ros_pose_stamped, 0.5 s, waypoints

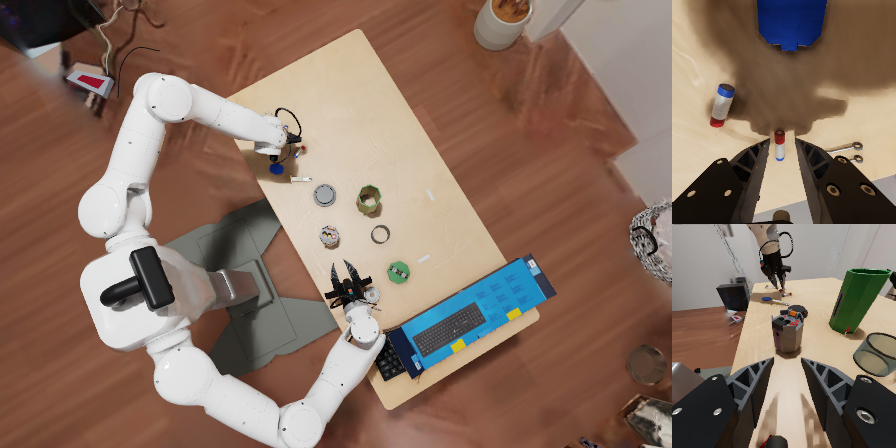R 423 -119 69, 7 86 -51, 100 -9 0, 36. L 439 366 22, 18 28 -94, -84 55 0, 29. Camera 388 -162 1407, 6 12 -99, 90 -43 0
right_pose: {position: {x: 0.4227, y: -0.1194, z: 0.0690}, orientation: {x: -0.640, y: -0.586, z: -0.365, w: 0.336}}
right_gripper: {position: 0.0357}
left_pose: {position: {x: 0.4391, y: 0.3656, z: 0.0223}, orientation: {x: -0.469, y: 0.867, z: 0.083, w: 0.149}}
left_gripper: {position: 0.0289}

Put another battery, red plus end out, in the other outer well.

right_pose: {position: {x: 0.4222, y: -0.1189, z: 0.0686}, orientation: {x: -0.640, y: -0.586, z: -0.366, w: 0.337}}
right_gripper: {position: 0.0345}
left_pose: {position: {x: 0.4410, y: 0.3662, z: 0.0121}, orientation: {x: -0.470, y: 0.866, z: 0.081, w: 0.149}}
left_gripper: {position: 0.0298}
